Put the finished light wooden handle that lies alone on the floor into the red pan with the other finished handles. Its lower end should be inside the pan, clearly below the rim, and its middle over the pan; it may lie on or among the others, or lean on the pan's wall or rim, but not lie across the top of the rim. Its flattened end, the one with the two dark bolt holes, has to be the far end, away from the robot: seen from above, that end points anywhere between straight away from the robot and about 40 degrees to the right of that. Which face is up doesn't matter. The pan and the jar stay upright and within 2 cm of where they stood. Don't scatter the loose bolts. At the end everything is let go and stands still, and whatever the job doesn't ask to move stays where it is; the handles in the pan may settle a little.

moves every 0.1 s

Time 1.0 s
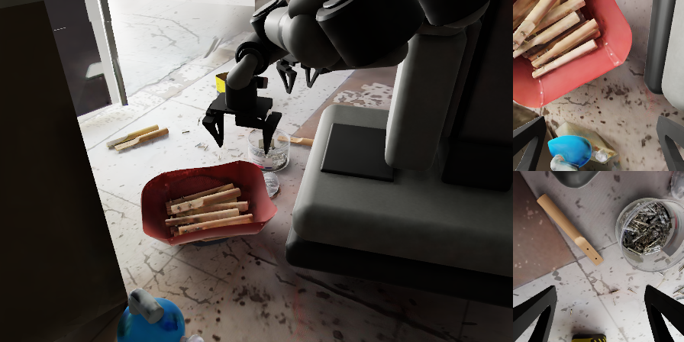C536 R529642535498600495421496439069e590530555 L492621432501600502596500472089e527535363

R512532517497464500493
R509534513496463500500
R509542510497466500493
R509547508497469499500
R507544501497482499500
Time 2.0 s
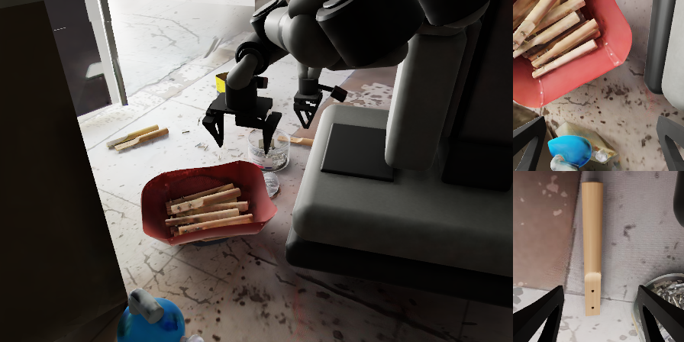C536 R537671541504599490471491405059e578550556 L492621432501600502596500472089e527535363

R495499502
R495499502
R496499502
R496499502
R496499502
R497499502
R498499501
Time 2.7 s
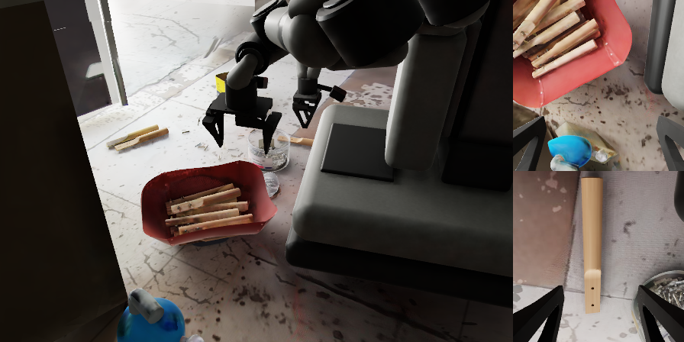C536 R536671541503599490471491405059e577551556 L492621432501600502596500472089e527535363

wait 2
R500505500501501500492
R500510500501501500492
R501521500500501499489
R504530500500501499494
R505531498500501499495
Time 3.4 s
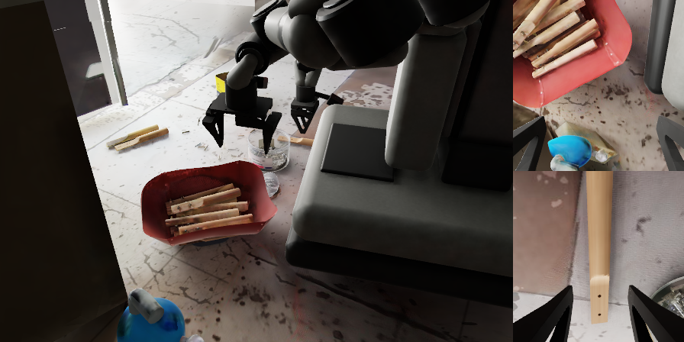C536 R535679543502600491469492405044e575556555 L492621432501600502596500472089e527535363

R505528495
R502522497
R501517498
R502511498
R502508498
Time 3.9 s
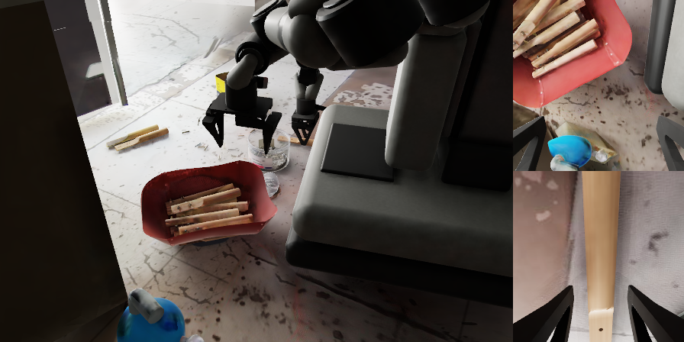C536 R536688542503600491469492405043e573563553 L492621432501600502596500472089e527535363

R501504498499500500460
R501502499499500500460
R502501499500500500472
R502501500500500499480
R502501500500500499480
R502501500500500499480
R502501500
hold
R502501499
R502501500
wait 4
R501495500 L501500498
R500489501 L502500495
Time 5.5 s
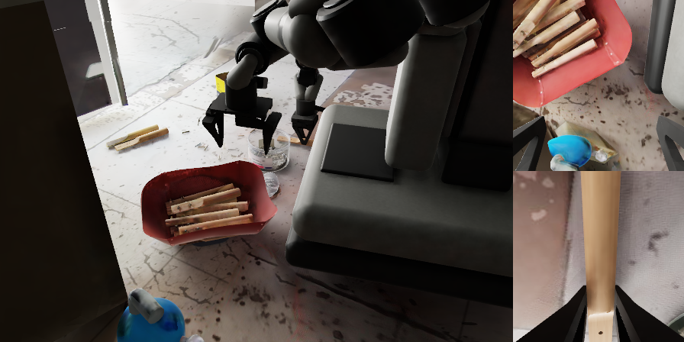C536 R535688542502599490469491405021e573563553 L492621432501600502596500472089e528534362

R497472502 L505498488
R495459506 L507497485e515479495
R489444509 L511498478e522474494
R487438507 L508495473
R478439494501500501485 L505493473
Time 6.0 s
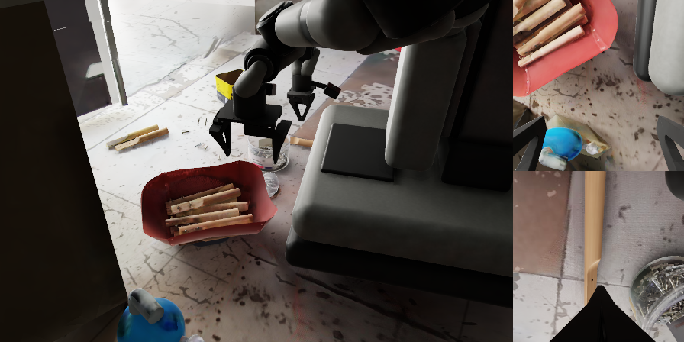C536 R530666542502599490469491405000e576549556 L497620423502600502596499472089e536526360

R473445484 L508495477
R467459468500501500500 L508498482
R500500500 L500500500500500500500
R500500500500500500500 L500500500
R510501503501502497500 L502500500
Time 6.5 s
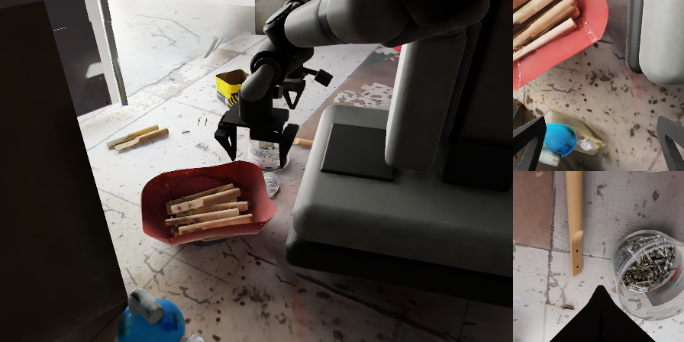C536 R525657538503600491467493406000e576543556 L499620418502600502596498472089e541523358

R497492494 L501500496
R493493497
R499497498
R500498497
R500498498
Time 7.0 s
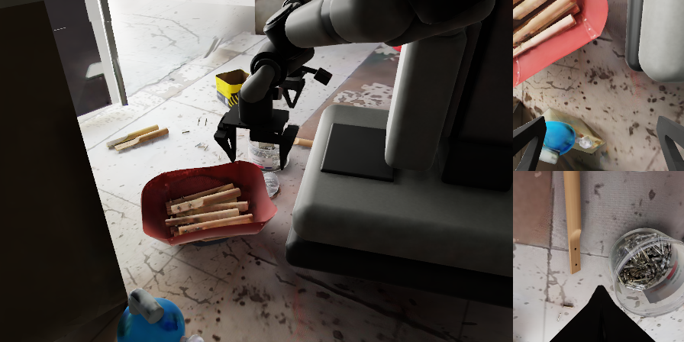C536 R523655537502600491467492406000e576542556 L499620417502600502596498472089e542522358

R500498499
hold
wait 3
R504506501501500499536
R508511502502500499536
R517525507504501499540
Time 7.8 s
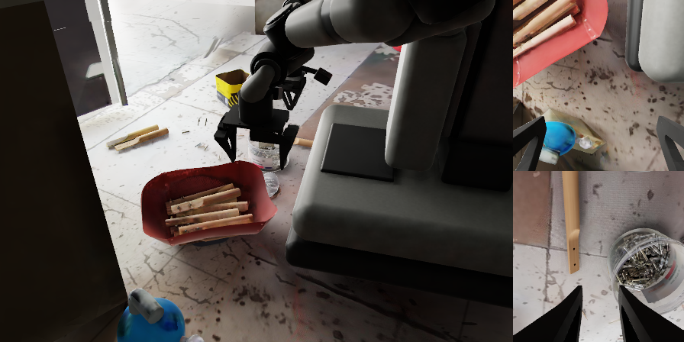C536 R524656537502600492467493406034e576543556 L499620418502600502596498472089e542522358

R526537509505502498529
R531540509504502497518
R526535509504501497507
R514523506503501499500
R509516503
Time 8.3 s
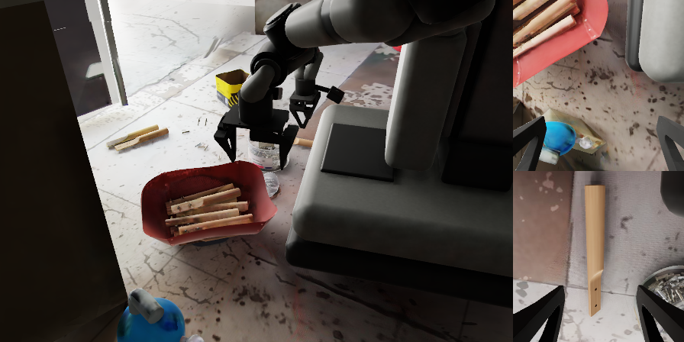C536 R535670540505600497465499406057e577549556 L499620418502600502596499472089e542522358

R504509502
R503505503
R501503503
R500503503
R500503503
R501503503
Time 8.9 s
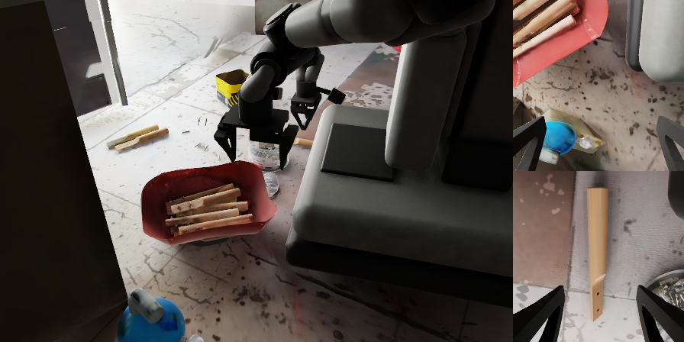C536 R535672540505600497465499406057e577550556 L499620418502600502596499472089e542522358

R501502501
hold
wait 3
R500505500
R500511500501500500500
R500521499
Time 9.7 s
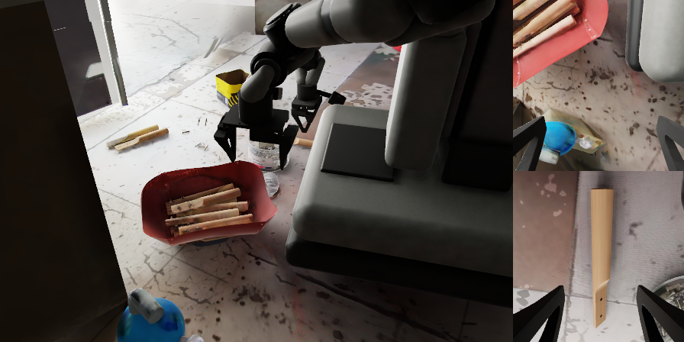C536 R536675541505600499465501406057e576553556 L499620418502600502596499472089e542522358

R499528498
R499529498
R499526497
R498520498500500500493
R498516498500500500493
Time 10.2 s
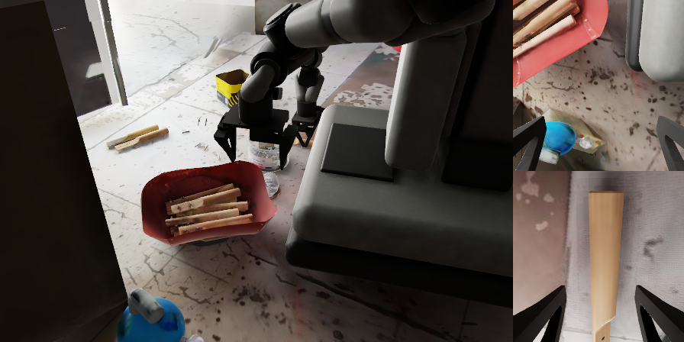C536 R537688541506600499465502406053e573562553 L499620418502600502596499472089e542522358

R497510498500500501491
R497507499
R498503500500500500460
R498500500500500500460
R499499502500501500469
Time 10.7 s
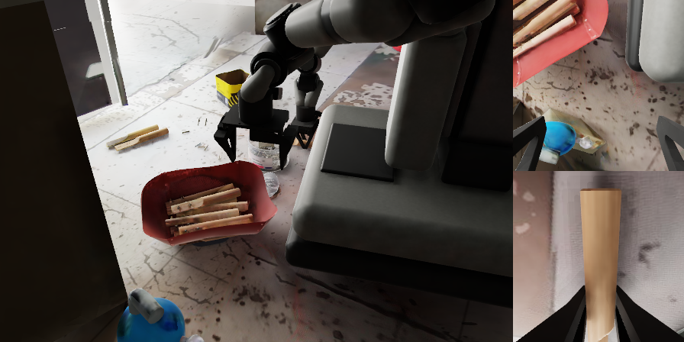C536 R536690539505600498465500406021e572565552 L499620418502600502596499472089e542522358

R500499504501501500480
R500499503501500500480
R500499502501500500480
R499499502
R499500502
R499499502
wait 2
R498494502
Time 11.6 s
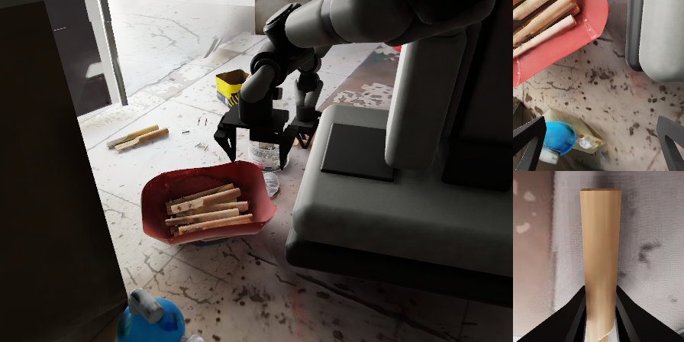C536 R536690540505600499465501406021e572564553 L499620418502600502596499472089e542522358

R498488502
R497473502
R493459502
R491446503
R489439503
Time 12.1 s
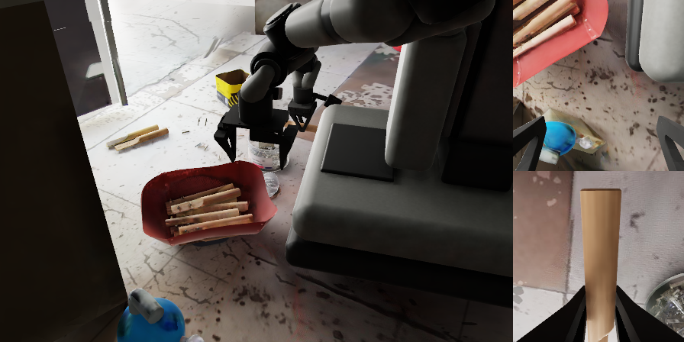C536 R533673541505600500465501406021e574553555 L499620418502600502596499472089e542522358

R480440493
R473444484
R466459468499500500490
R460470457498501501490
R457482447
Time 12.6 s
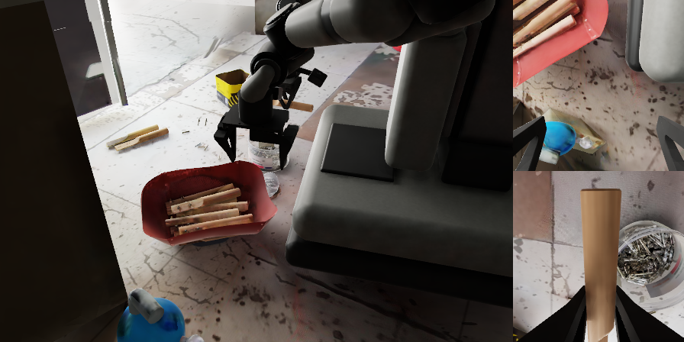C536 R518652532506600501462503408021e572543555 L499620418502600502596499472089e542522358

R459488440497501501490
R462493438498502502490
R465494437499502502490
R469496434498502501490
R470497432498502501490
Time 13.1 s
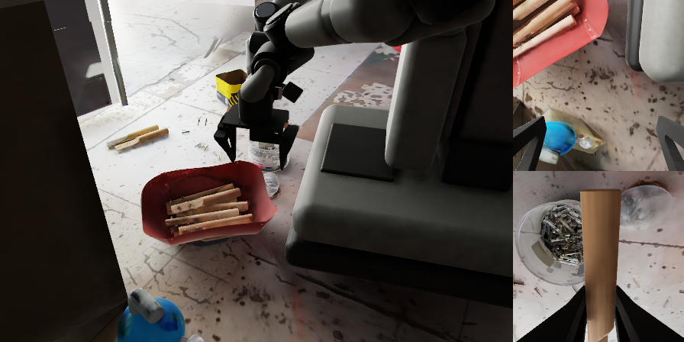C536 R500649505503600501457503410021e558551549 L499620418502600502596499472089e542522358

R473500433498502502490
R477503433498502501490
R478503433498503500490
R476501432498503501490
R476502431498502501490
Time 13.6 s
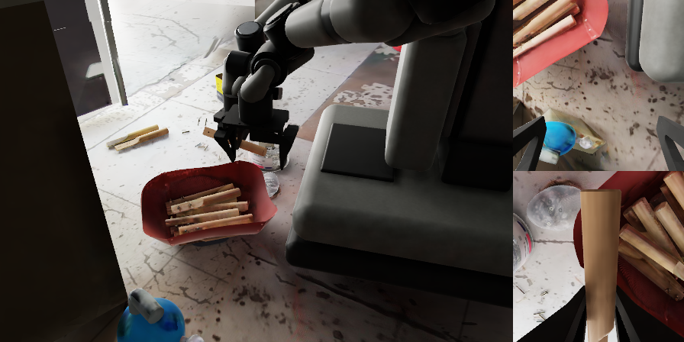C536 R486649475501600502451502413021e543563536 L499620418502600502596499472089e542522358

R477505432498501501490
R479517439
R482528445498500501490
R489538461
R495539471
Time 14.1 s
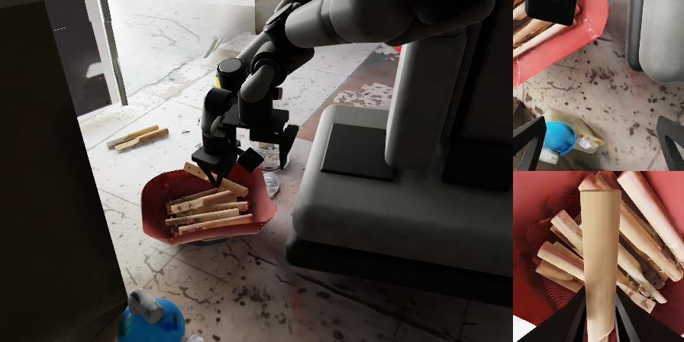C536 R476662454500600502448502415021e533575516 L499620418502600502596499472089e542522358

R498532482
R500527487
R500517489
R500510491
R500503491
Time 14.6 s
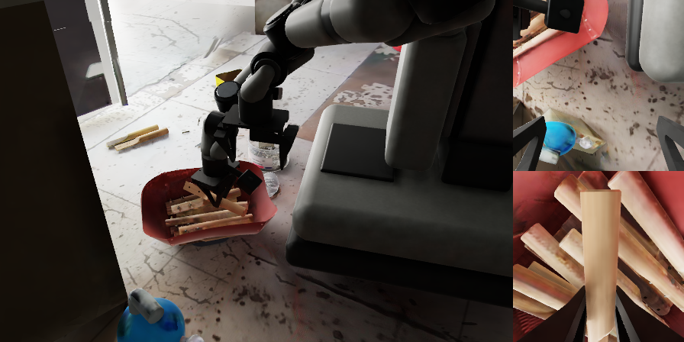C536 R476673452500600502448502415021e532580508 L499620418502600502596499472089e542522358

R500500492
R500499493
R500499494
R500500496
hold
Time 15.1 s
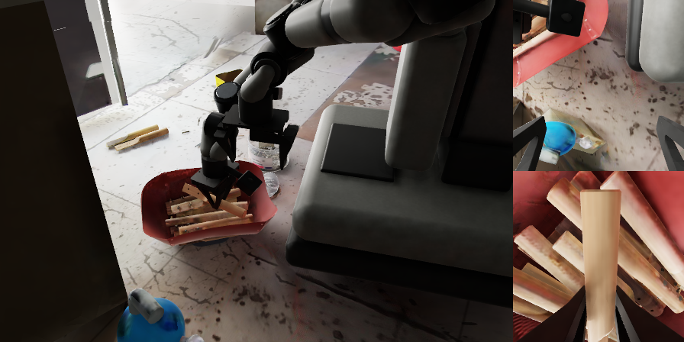C536 R476672450499600500449500414021e532580507 L499620418502600502596499472089e542522358

hold
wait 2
R500501499
R500503499
R500504499
R500504499
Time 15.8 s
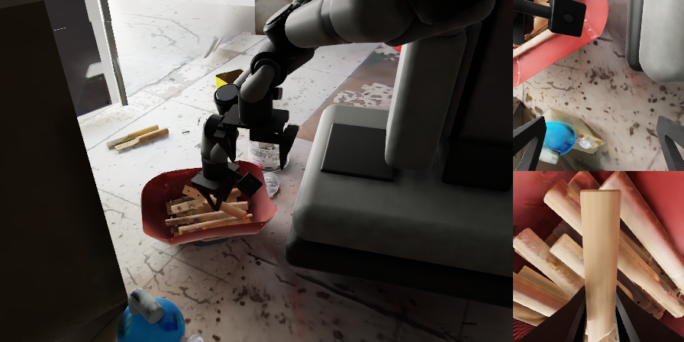C536 R476674450499600500449500414021e532580507 L499620418502600502596499472089e542522358

R499503499
R499503498
R499503498
R499503499
R500503500
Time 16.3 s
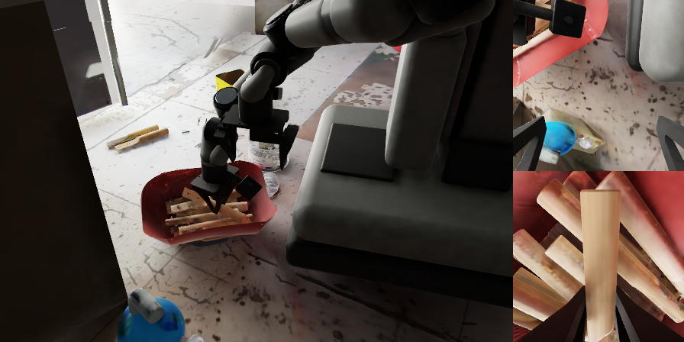C536 R475675450499600500449500414021e532581505 L499620418502600502596499472089e542522358

R500503500
R500503500
R500502499
R499502500
R500503500
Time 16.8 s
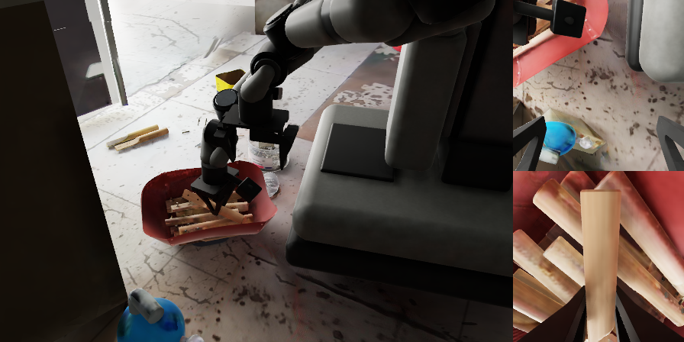C536 R475676449499600500449500414021e532581504 L499620418502600502596499472089e542522358

R500503501
R501504500
R501504501
R500500500
R500500500
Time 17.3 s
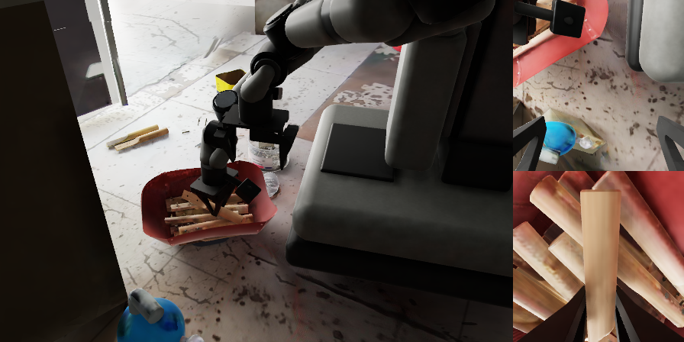C536 R475677449499600500449500414021e532581504 L499620418502600502596499472089e542522358

hold
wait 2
R501500500500500500514
R500500500500500500511
R501501501500500500510
R500500500
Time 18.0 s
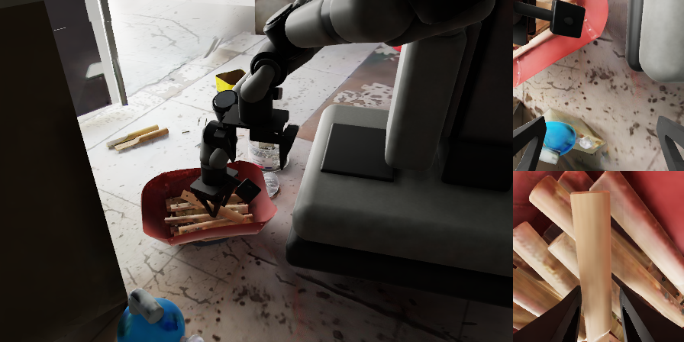C536 R475677449499600500449500414030e532581504 L499620418502600502596499472089e542522358

hold
hold
R500494500
R500488500
R499471500500500500509
R498460506501501500509
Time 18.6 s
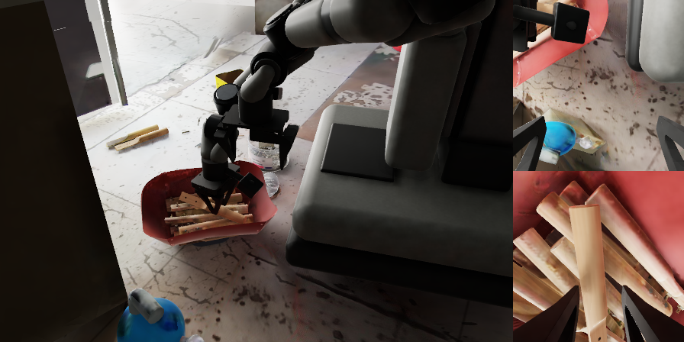C536 R476670447500600498450498413036e532579507 L499620418502600502596499472089e542522358

R495450507502501501523
R496449508502501501518
R498456506502501501527
R498464506501501501518
R498477506501501500527
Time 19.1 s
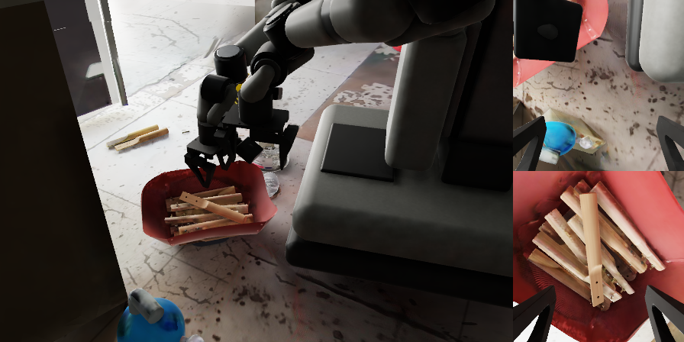C536 R476649447499600498450498413076e531571516 L499620418502600502596499472089e542522358

R498486506501501500518
R498493505501501500510
R499496504
R499498503
R498498503
R498498503
R499498502
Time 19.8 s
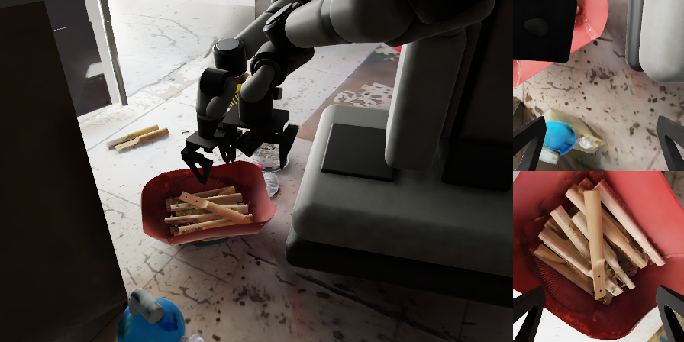C536 R476646448499600499450499413089e531569517 L499620418502600502596499472089e542522358

R499499502
hold
hold
hold
hold
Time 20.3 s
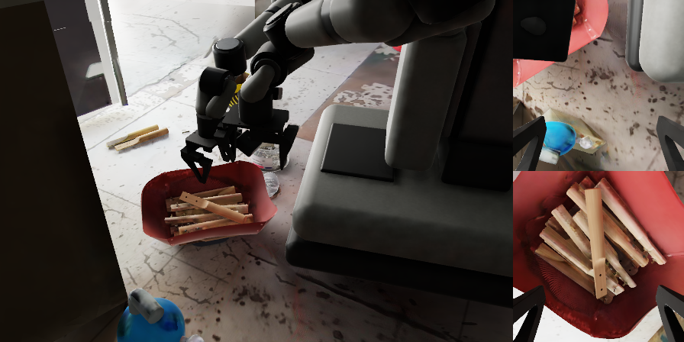C536 R476646449499600499450499414089e531569517 L499620418502600502596499472089e542522358

hold
hold
hold
hold
hold
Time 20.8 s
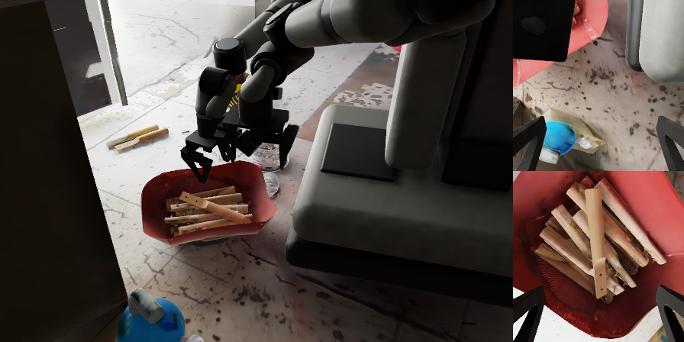C536 R475646449499600499450499414089e531569517 L499620418502600502596499472089e542522358

hold
hold
hold
hold
hold
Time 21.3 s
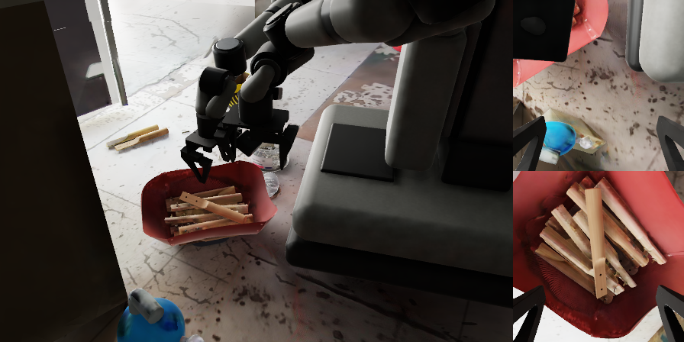C536 R475646449499600499450499414089e531569517 L499620418502600502596499472089e542522358

done
